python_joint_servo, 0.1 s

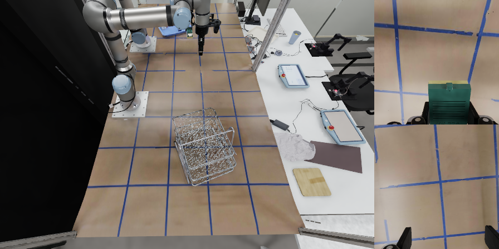R joints 92 -88 84 -89 -92 6, 518 -237 367, 3 -3 -100, -8 -100 3, 88. L joints -83 -83 -112 -75 70 -89, 449 202 247, 2 -34 -94, 100 9 -1, 45. Camera 431 -1117 1005, 0 49 -87, 100 -1 -1
right.servo_j([1.597, -1.539, 1.468, -1.555, -1.609, 0.106])
right.gripper.move(0.088)
left.servo_j([-1.457, -1.450, -1.960, -1.312, 1.229, -1.550])
left.gripper.move(0.045)

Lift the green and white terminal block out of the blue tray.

left.servo_j([-1.693, -1.487, -1.929, -1.236, 1.234, -1.736])
left.gripper.move(0.005)
